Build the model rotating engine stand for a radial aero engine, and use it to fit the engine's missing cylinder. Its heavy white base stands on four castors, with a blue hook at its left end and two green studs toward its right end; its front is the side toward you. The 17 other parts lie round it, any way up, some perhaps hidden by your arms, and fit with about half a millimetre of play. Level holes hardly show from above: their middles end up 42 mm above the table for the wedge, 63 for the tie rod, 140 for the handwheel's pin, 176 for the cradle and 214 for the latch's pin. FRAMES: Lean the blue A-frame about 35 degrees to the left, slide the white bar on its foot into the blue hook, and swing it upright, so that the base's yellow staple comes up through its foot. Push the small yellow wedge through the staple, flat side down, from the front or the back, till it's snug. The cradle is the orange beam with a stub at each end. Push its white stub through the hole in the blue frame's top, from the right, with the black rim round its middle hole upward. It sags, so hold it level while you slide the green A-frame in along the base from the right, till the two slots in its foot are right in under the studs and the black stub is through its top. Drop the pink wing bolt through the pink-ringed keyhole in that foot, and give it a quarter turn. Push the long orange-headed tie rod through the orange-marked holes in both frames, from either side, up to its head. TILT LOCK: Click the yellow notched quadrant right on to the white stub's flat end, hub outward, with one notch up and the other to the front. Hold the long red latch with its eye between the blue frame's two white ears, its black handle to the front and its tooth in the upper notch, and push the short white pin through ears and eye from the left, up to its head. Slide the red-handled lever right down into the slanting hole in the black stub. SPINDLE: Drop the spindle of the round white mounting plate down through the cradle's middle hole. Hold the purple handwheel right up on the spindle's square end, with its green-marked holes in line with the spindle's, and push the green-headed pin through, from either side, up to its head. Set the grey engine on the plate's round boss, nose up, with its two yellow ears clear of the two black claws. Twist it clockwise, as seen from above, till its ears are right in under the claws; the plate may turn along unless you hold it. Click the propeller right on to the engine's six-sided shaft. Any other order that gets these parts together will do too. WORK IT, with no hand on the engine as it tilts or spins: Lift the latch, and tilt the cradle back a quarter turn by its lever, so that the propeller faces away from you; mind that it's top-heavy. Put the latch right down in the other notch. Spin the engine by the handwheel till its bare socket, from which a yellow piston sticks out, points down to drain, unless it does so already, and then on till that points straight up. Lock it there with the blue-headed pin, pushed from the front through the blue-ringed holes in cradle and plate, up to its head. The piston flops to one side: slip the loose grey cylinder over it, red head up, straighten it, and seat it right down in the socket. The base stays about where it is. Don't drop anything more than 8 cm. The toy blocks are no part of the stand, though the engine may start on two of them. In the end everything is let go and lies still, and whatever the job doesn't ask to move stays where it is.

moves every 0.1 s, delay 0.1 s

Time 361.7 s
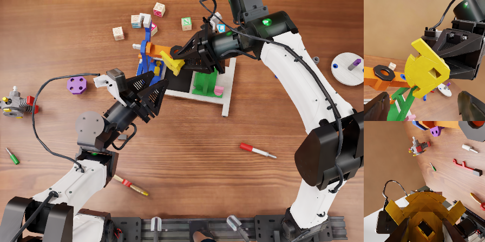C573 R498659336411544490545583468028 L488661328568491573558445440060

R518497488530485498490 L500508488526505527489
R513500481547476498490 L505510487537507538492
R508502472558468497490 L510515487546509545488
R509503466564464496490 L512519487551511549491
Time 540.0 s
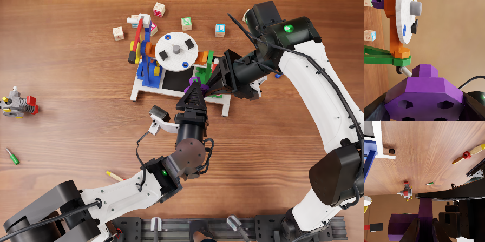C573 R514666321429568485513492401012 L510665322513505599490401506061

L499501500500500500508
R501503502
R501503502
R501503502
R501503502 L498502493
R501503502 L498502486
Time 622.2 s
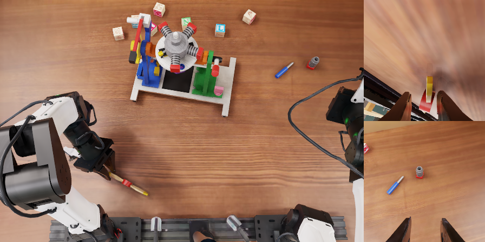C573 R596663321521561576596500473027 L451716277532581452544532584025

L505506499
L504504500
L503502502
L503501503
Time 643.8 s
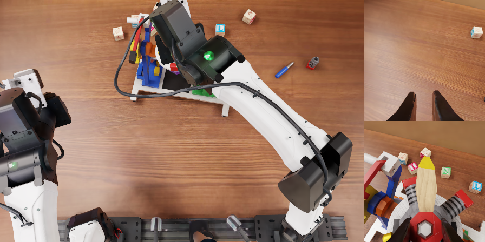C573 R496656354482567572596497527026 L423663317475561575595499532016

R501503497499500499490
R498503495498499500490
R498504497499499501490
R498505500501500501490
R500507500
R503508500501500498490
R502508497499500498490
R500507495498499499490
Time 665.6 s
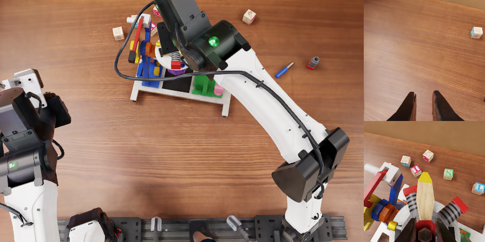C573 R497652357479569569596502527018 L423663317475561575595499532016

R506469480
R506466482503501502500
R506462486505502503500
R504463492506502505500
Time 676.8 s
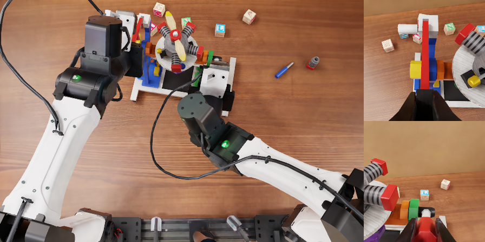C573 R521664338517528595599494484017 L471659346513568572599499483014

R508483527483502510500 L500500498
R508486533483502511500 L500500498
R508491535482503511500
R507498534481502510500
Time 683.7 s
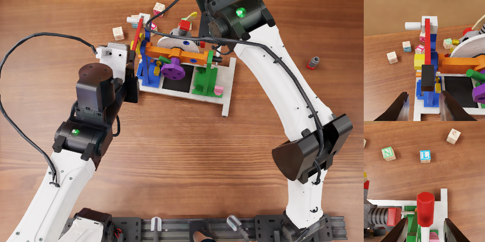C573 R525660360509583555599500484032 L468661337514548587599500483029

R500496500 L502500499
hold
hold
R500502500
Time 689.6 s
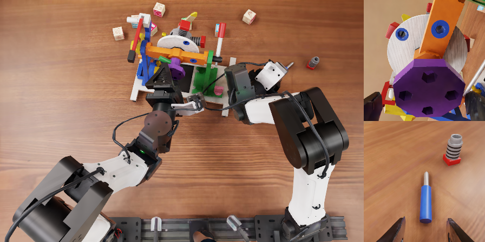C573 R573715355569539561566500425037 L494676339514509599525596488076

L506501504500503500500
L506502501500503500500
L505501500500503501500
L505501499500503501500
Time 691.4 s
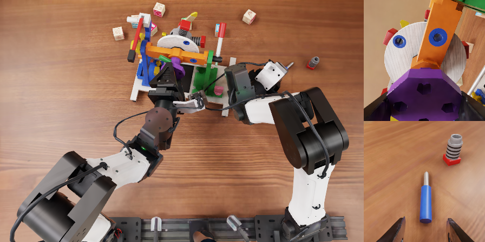C573 R573715355569539561566500425037 L495676340517509598524596487058

L500501500499500501487
L500500500498500490490
L499499500497499480490
L499500500494498462490
L499500500491497449490
L499500499489497439490
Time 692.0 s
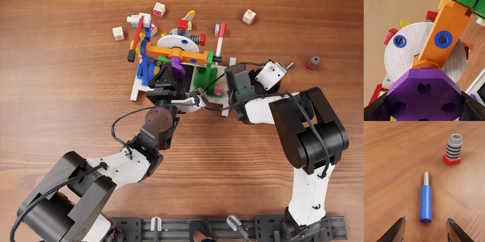C573 R573715355569539561566500425037 L495676340517508598548587484058

L499500499488497434490
L499500499488496431490
L498500499488496429490
L498500499488496429490
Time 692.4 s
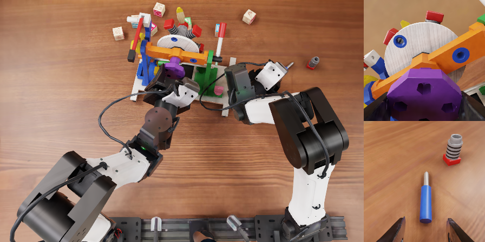C573 R573715355569539561566500425037 L495676340517508598590540481058

L498501499488496429490
L498501499488496429490
L498501499488497429490
L499501498489497435490
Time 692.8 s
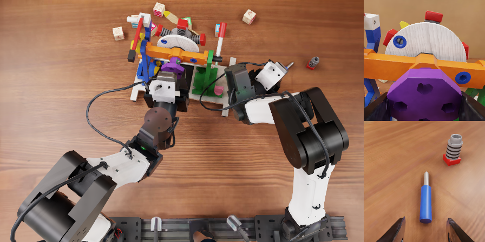C573 R573715355569539561566500425037 L495676340517508598593467487058

L499501498490497442490
L499501498492498455490
L499501498494499465490
L499501498496499477490
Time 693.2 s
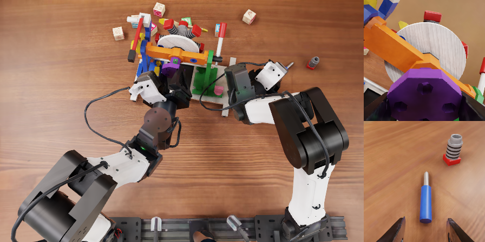C573 R573715355569539561566500425037 L495676340517508598573432493058

L499501498498500486490
L499500498499500492490
L499500498500500495490
L499500498500500497490
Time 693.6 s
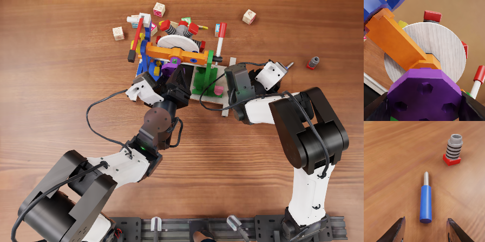C573 R573715355569539561566500425037 L495676340517508598567426495058

hold
hold
hold
hold
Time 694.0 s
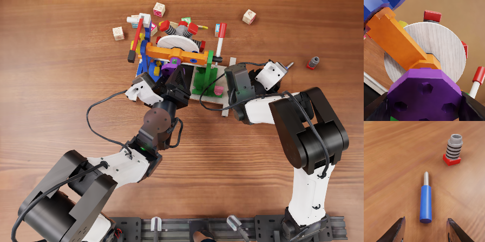C573 R573715355569539561566500425037 L495676340517508598565424495058

hold
hold
L500500500500500500524
L499500500500500500524
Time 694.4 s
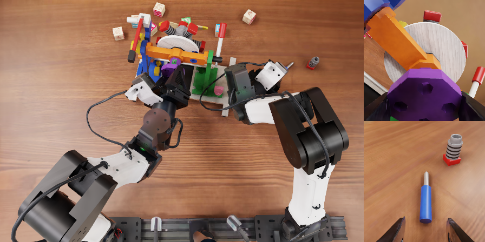C573 R573715355569539561566500425037 L495676340517507598565424494065

L500501500500500500516
hold
hold
L499502500
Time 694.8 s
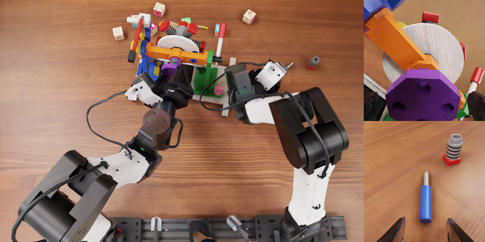C573 R573715355569539561566500425037 L495676340517507598564424494081

L500503500501501511500
L501503500503502521500
L501502500506503539500
L500502500509503554500
L499501501512504566500
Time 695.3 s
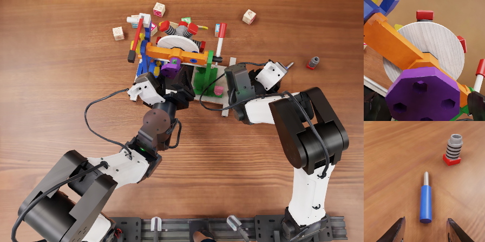C573 R573715355569539561566500425037 L495676340518508598582444490081

L499499501514504573500
L499499501514505577500
L500499501514505579500
L500497501515505579500
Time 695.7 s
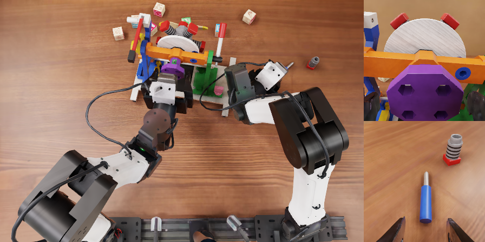C573 R573715355569539561566500425037 L495678340518510598597513481081

L501494501516505578500
L501493501516505577500
L502493500516505575500
L502494500514504567500
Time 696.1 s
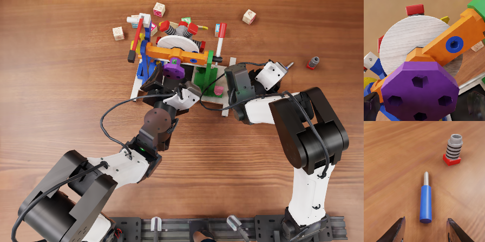C573 R573715355569539561566500425037 L495678340518510598561577481081

L501494501512503558500
L501494501510502544500
L501494501507502533500
L502495501505501521500
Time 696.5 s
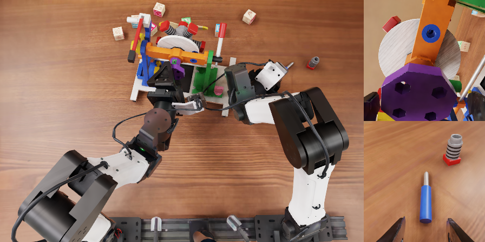C573 R573715355569539561566500425037 L495678340518510598516598487081

L502494501504500512500
L501493501503499506500
L501494501502499503500
L502494501
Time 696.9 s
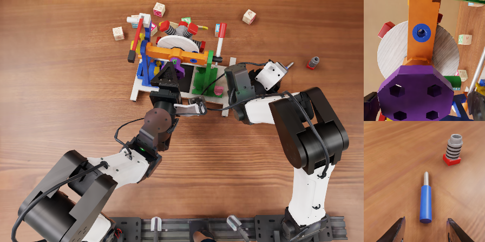C573 R573715355569539561566500425037 L495678340518510598507599488081

L502493501
L501493501
L502494501
L502494501
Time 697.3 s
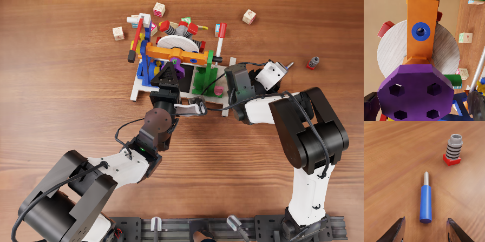C573 R573715355569539561566500425037 L495678340517510598505599489081

L502495501
L501496501
L501497500
L501498500
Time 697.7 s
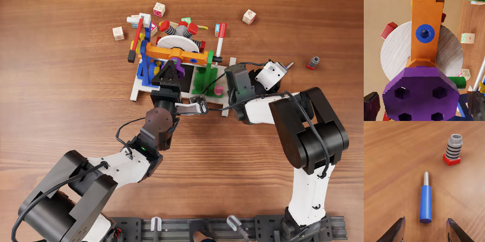C573 R573715355569539561566500425037 L495677340517510598505599489081

hold
hold
hold
hold
L500499500500500500463
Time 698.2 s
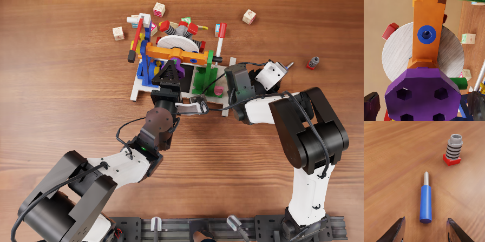C573 R573715355569539561566500425037 L495677340517509598506599490081

L500500500500501501463
L500500500500501501483
L500501500500501501487
L500501500500500501487
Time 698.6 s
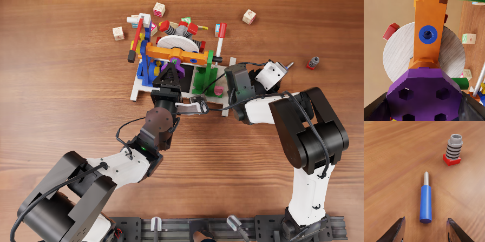C573 R573715355569539561566500425037 L495676340517509598505599490058

L499501500500500501487
L499500500499499491490
L500500500497499481490
L499500500494498464490
L500500500491497450490
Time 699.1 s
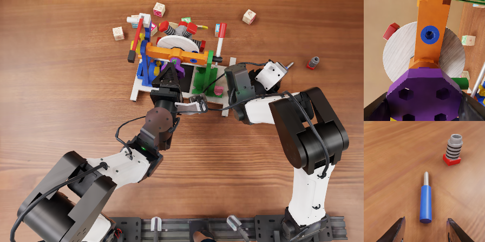C573 R573715355569539561566500425037 L495676340517509598517598488058

L499500500489496441490
L499500500489496436490
L499499500488496433490
L499500500488496432490
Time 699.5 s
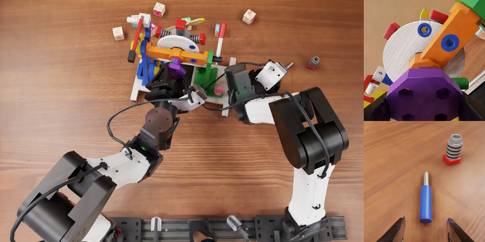C573 R573715355569539561566500425037 L495676340517509598567572482058

L499500500488496432490
L499500500488496432490
L499500500488496432490
L499500500488496431490
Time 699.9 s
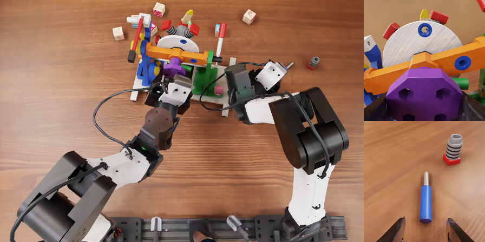C573 R573715355569539561566500425037 L496676340517509598598507482058

L498500500488496431490
L498500500488496432490
L498501499488497432490
L498501499488497432490
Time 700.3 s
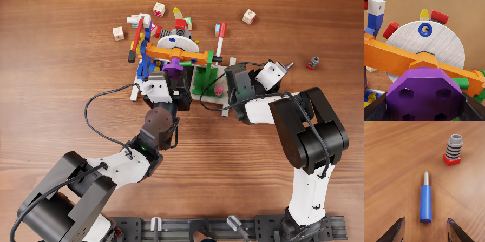C573 R573715355569539561566500425037 L496676340517508598587452489058

L498501499488496432490
L498501500488496432490
L498502500489497438490
L497502500490497445490
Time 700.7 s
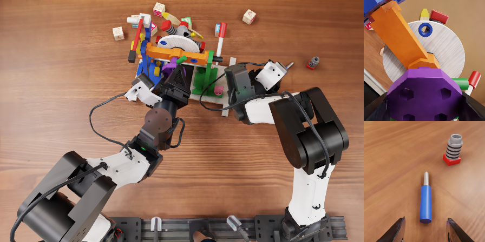C573 R573715355569539561566500425037 L496676340517508598537407501058

L498502500492498457490
L498502499494498467490
L498502499496499479490
L498502499498499487490
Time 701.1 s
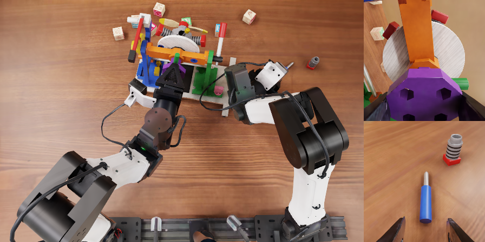C573 R573715355569539561566500425037 L496676340517508598509401507058

L498502500499500492490
L497503500499500495490
L498503499500500496490
L498503499500500497490
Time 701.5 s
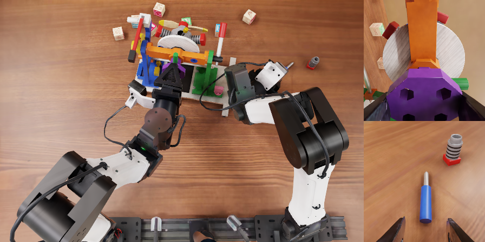C573 R573715355569539561566500425037 L496676340517508598504400508058

L498503500
L499502500
L499502500
L499502500
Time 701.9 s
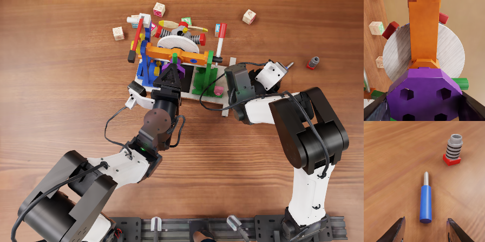C573 R573715355569539561566500425037 L495676340517507598502400507058

L499502500
L499502500
L499502500
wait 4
L499502500499500498490
L499503500498500497490
L499503500498499497490
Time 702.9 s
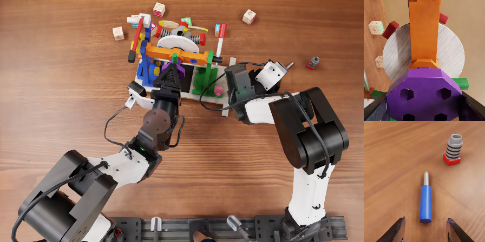C573 R573715355569539561566500425037 L495676340518507598501400507058

L500502500
L499502500
hold
hold
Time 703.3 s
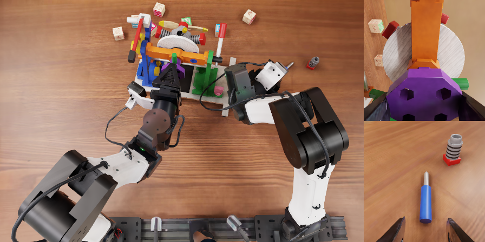C573 R573715355569539561566500425037 L495676340518507598498400508058

hold
hold
R507504506 L500501500499500501516
R514508513 L500501500499500501516
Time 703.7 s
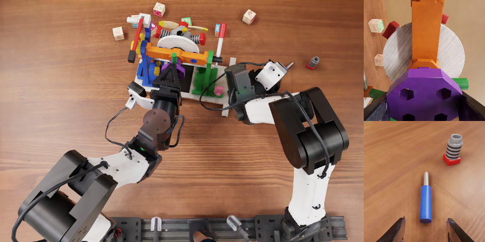C573 R573714355569539561566501425037 L495677340517508598499400509061

R519513515498501499500 L499499493500500500511
R517518515495499499500 L498495488
R508514514496498499500 L497496487
R503509513498497500500 L498495486
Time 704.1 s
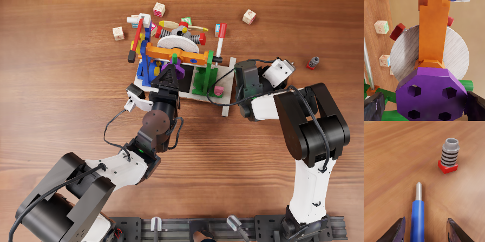C573 R581717358571538559564501423037 L494677338517510598499401510072

R501508512498497500500 L500496485
R501508510498498500500 L500496485
R501508510 L500497486
R500507509 L501498488
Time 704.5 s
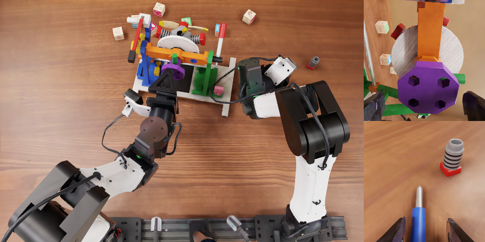C573 R582718360571539559564500423037 L493676334517509598498400509072

R499506508 L501498488
R498505507 L500498488
R498505507 L500498489
R498505507 L501499492
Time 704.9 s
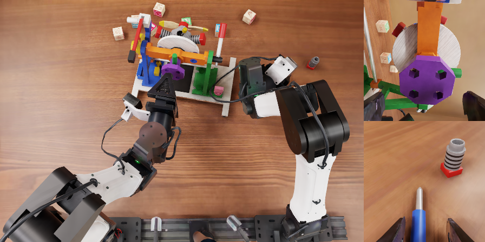C573 R582718361571539559564500424037 L493676332517508598498400509072

R499504505 L501500494
R499502503 L501500495
R499501502 L502500495
L502500496
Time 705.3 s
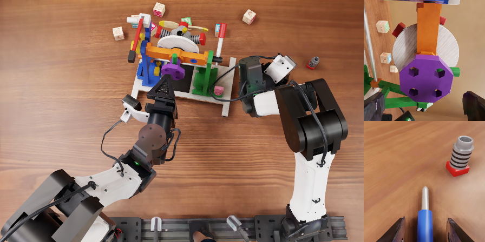C573 R582719362570539560565499424037 L493676331516508598498400509072

L502500496
L502499497
L501499498
hold
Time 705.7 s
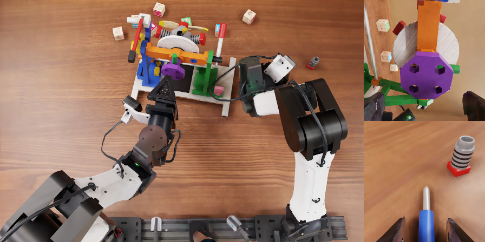C573 R581719362570539560565499424037 L493676330517508598498400509072

hold
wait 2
R500500499500500500463
R500500499500500500463
R500500499500500500488
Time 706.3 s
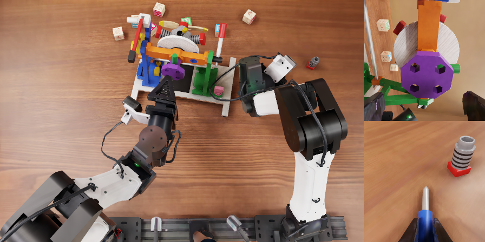C573 R581719362570539560565500424012 L493676330517508598498400509072

R500500499500500500489
R500500499500500500489
R500500499500500500489
R500490499
R500479498499500500490
R500473498
R499467501
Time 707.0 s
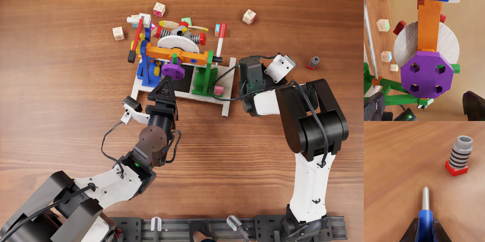C573 R582719361570541558565495424012 L493676330517508598498400509072

R499471504504500501490
R499477504505500501490
R499482504504500501490
R499484503503500501490
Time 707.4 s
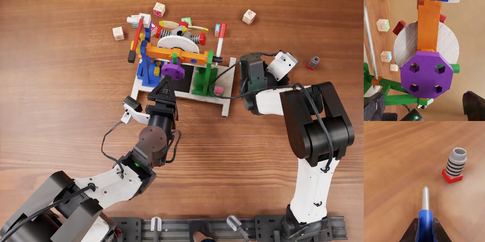C573 R582715361570541558565496424012 L493676330517508598498400509072

R499483503504500501490
R499483503504500501490
R499485503503500501490
R499492502
R499497501
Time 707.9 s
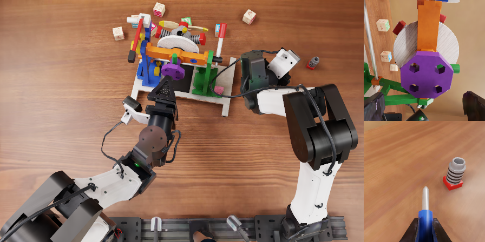C573 R582711362570540560565498424012 L493676330517508598498400509072

hold
hold
R499499502
R499499501
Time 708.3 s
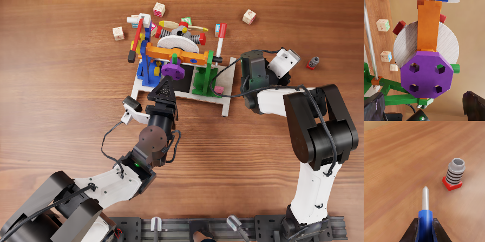C573 R582711362570540559565498424012 L493676330517508598498400509072

hold
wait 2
R494489498502498501490 L498502488499501500491
R488478495504497502490 L495504476498503500491
R477463487508495506490 L483501473493507508484
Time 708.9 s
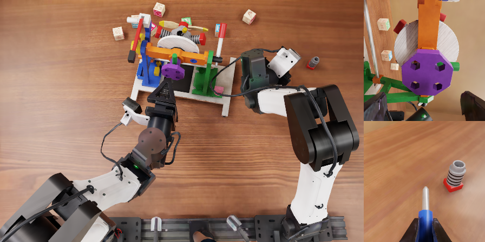C573 R581707362569539561566501425012 L493676326519509598499400509064

R463458478510493509490 L472499478488511516489
R451461470514490513490 L473482498488516519485
R447465467516490516490 L480471516488519520489
R446474463516489519490 L491462526488523519484
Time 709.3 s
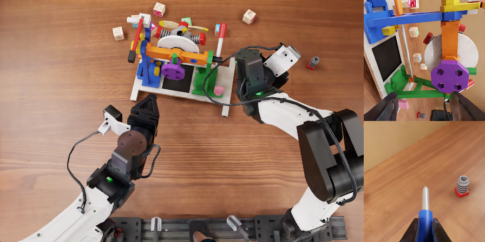C573 R567689355558536573572520433012 L479679322520537591523408532043

R445479462516488521490 L494456526490525516489
R444486460516487524490 L493459525489527513485
R443490460515486526490 L490463525487527511489
R443495460514485529490 L488464526488528506484
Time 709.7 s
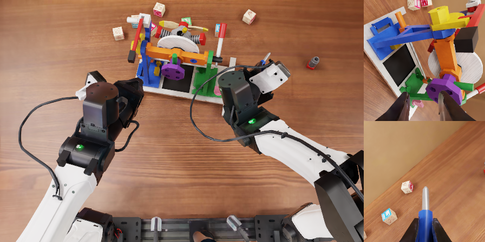C573 R548678343537531588572550452012 L472669329528559575545422545023

R443498461512485530490 L487463528489528503489
R442502462510484531490 L485466531491528498489
R441504463508483532490 L484469535493528494493
R440507467505482533490 L481477540496526489492
